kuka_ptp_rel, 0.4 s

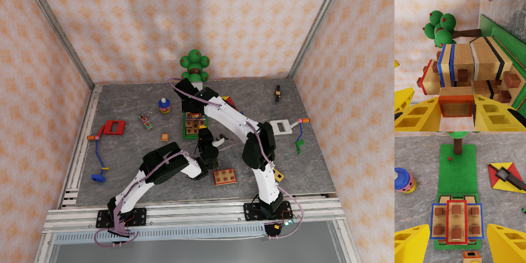R joints 42 119 116 -57 27 36, 426 -21 192, 62 -3 -78, -3 -100 2, 62. L joints -60 136 67 71 -73 92, 357 -47 92, 99 17 1, 1 1 -100, 31. Camera -175 4 956, 52 -3 -85, -5 -100 0

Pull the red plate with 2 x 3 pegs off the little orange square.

R: PTP_REL {A1 0.05, A2 0.06, A3 0.05, A4 0.03, A5 0.03, A6 0.05}
R: GRIP(61.5)
L: PTP_REL {A1 0.07, A2 0.06, A3 0.09, A4 0.00, A5 0.08, A6 -0.01}
L: GRIP(0.0)
